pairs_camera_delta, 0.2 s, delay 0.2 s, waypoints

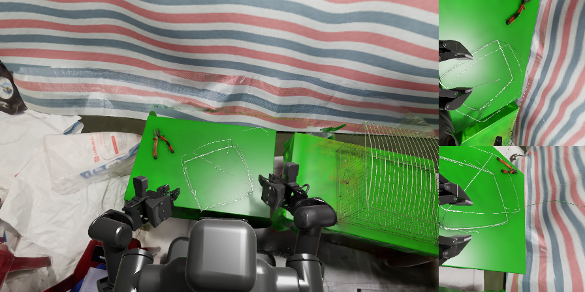R 199 135 1226, -41 -34 84, 91 -6 42, 45. L -192 179 1169, 53 -34 78, 85 16 -51, 45. Camera 1340, 1 -43 -90

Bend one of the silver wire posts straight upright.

R: position x=-20 y=-33 z=+41 rotation rx=-5.7 ry=-14.2 rz=+0.9 grip=-1 | L: position x=+13 y=+7 z=+3 rotation rx=-5.3 ry=+15.2 rz=+0.8 grip=-1
